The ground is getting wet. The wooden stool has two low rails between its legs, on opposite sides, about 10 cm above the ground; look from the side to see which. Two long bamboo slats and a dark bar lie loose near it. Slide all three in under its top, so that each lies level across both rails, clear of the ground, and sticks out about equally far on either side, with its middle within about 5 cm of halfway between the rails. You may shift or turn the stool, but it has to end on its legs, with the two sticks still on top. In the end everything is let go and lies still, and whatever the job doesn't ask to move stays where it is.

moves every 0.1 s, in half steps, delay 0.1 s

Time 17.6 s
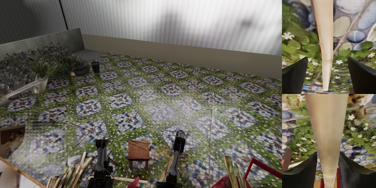C535 R602865490498600497583500445038 L419900437499600500506500600070

R500504498 L503534477494498501500
R500504498 L501532480494498501500
L500532476494498501500
L500526476494498501500
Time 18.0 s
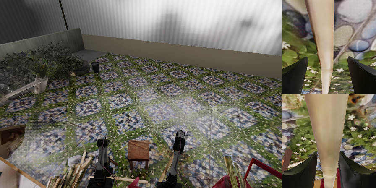C535 R601865490498600497583500445038 L419906437499600501506499600070

L502522475494498501500
L500520476494498501500
L500518476494498501500
L500516476494498501500
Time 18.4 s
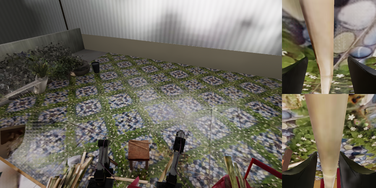C535 R601865490498600497583500445038 L419909438499600501506499600070

L500514476494498501500
L500512476494498501500
L501510478494498501500
L502508473492498501500
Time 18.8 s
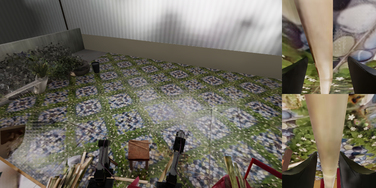C535 R601865490498600497583500445038 L419910438499600501506499600070

L502508471492498501500
L502508471492498501500
L502508471492498501500
L502508471492498501500
L502508471492498501500
L502508471492498501500
L502508471492498501500
L502508471492498501500
L502508471492498501500
L502508471492498501500
L502508471492498501500
L502508471492498501500
L502502471492498501500
L502498471492498501500
L502498471492498501500
L501498478494498501500
L501500480
L501502480
L501504480
L501504478494498501500
L500504476494498501500
L502504473492498501500
L500504474492498501500
L502504473494498501500
L502504473494498501500
L502504471492498501500
L500504474492498501500
L502504473492498501500
L502504473492498501500
L500504474494498501500
L500504476494498501500
L502504471492498501500
L502504471492498501500
L502504471492498501482
L502504471492498501482
L500502476494498501489
L499502482
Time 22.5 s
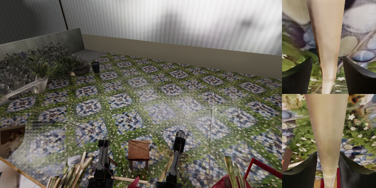C535 R601865490498600497583500445038 L419911437500600500505500600053

L500504486
L500504486
L500504486496500501460
L500504486496500501460
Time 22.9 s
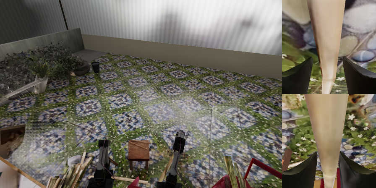C535 R601865490498600497583500445038 L419911437500600500505500600048

L498502486496500501460
L498502486496500501460
L498504488496500501460
L498504486
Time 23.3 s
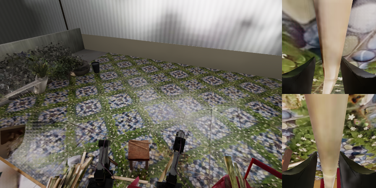C535 R601865490498600497583500445038 L419911436500600500505500600043

L498502486
L498502486
L498504488
L498504488
L498502486
L498502486
L498504488
L498504486
L498502486
L498502486
L498504486
L498504488
L498498488
L498494488
L499488492
L499482494
L499470496
L499460504
L500450514
L500446516
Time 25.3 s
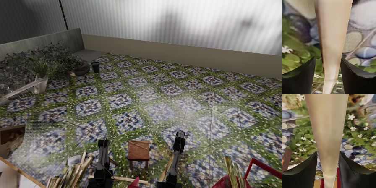C535 R601865490498600497583500445038 L419907435500600497505503600043

L500438516
L501434518
L499430522
L500428526506500501490
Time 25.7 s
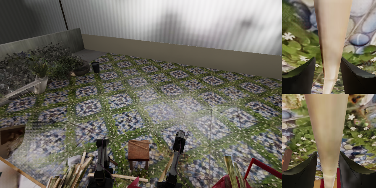C535 R601865490498600497583500445038 L419897437500600496505504600043

L500426526506500501490
L500426526508500501490
L500426524506500501490
L500426526508500501490
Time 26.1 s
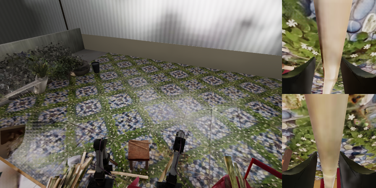C535 R601865490498600497583500445038 L419886439500600495505505600043

L501428530508500501490
L502428540510500500490
L502432540512500500490
L500436538512500502490
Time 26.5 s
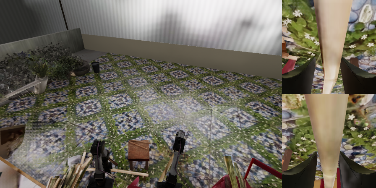C535 R601865490498600497583500445038 L419876440500600493505507600043

L501444532510500500490
L501452530510500500490
L500464528510500500490
L500472524510500500490
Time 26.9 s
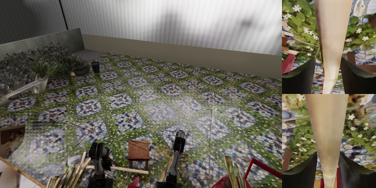C535 R601865490498600497583500445038 L420869442500600494505506600043

L499478520508500501490
L499482518508500501490
L499484520508500501490
L499484520508500501490
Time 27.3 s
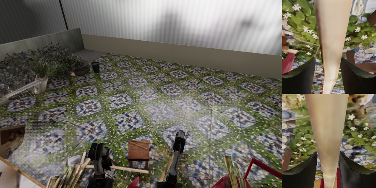C535 R601865490498600497583500445038 L420868442500600494505506600043

L499484520508500501490
L499484518508500501490
L500488516508500501490
L499494508
hold
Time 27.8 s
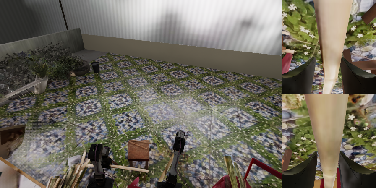C535 R601865490498600497583500445038 L419866444499600498505502600043

hold
hold
R510500497500504500490 L478500503
R521502495500510500490 L455500507500502502490
R535506491502518500490 L431500511
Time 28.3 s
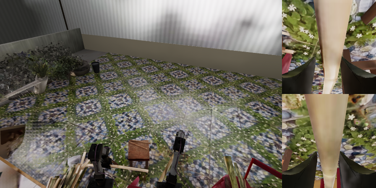C535 R601865490498600497583500444038 L417866445499600499503501600043

R550508486502526498490 L417502511498508502490
R546508485500524500490 L434506502496512503490
R548510484500526500490 L434510494494514503490
R551512488502526498490 L430510493494514501490
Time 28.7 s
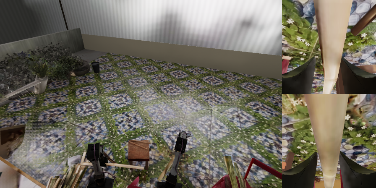C535 R607866487498600497577500436038 L406865449498600501502499600043

R547508493502524498490 L433510496494512501490
R552506494504526497490 L429510499494512501490
R554504494503528495490 L427510499494512499490
R555502500505528495490 L425510499494512499490
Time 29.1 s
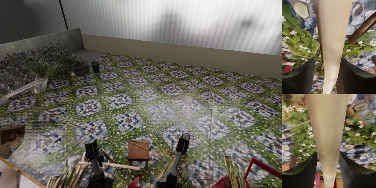C535 R613869484497600495569499428038 L395865451496600501504499600043

R555498502507528495490 L423510502494512499490
R555496504507528493490 L421512500494512499490
R557492505507528493490 L417512501494510499490
R556490506507528493490 L417512503494510499490
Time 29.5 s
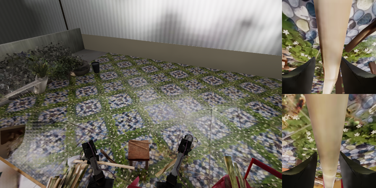C535 R620870481497600496559498419038 L381865454496600501505499600043

R555490504507528493490 L418514505494510499490
R553490502505528493490 L416514505496508499490
R551490504505530493490 L419516512494506499490
R549490505505530493490 L424516520494506499490
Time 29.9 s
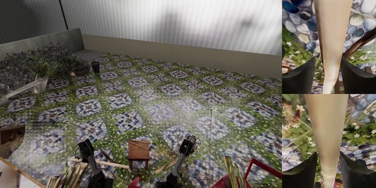C535 R626870480498600497547498412038 L367865457495600501506499600043

R545490501505530493490 L429516527496504499490
R540488500505530493490 L441516537496500499490
R538488498505530493490 L449518548
R534488499505530495490 L460520553496496499490
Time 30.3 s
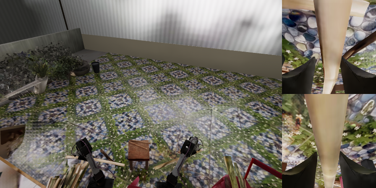C535 R631871478499600497533497406038 L354864466494600501507500600043

R530488497505530495490 L475522561496492499490
R526488496505530493490 L495522570496490499490
R519488495503530493490 L505524572496490499490
R513482492503528495490 L509524569496488499490
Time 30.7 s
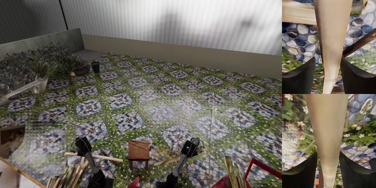C535 R633872476499600496520497402038 L351865479493600501504500600043

R514476498505526493490 L507524560496488499490
R516470500507522493490 L504524550496488499490
R519460505509520491490 L504524540496490499490
R522454511509516491490 L504526528494490499490
